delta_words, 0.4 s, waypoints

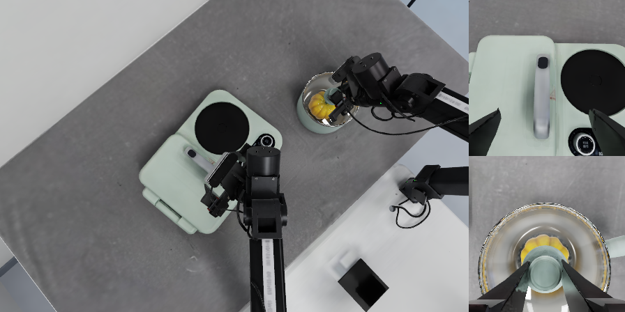R 271 779 299, -31 89 33, 72 -1 70, 30. L -28 719 86, -49 78 39, 61 -1 79, 87. Camera 909, 0 99 17, 100 0 0

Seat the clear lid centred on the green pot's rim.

R right 9 down 1 tipaway 0 close 30 L right 6 down 16 near 9 tipnear 4 cw 1 tipright 2 open 1
